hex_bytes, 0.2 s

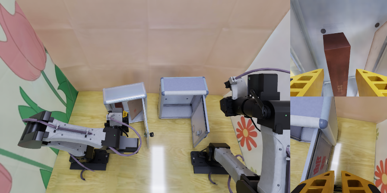R 304 552 305, -8 82 56, 99 0 14, 7. L -140 689 334, -1 22 97, 100 3 1, 40. Camera 873, -2 85 53, 100 2 0

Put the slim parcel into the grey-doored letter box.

8008008007FC800806EE38207EE82A8467FF7FD91D
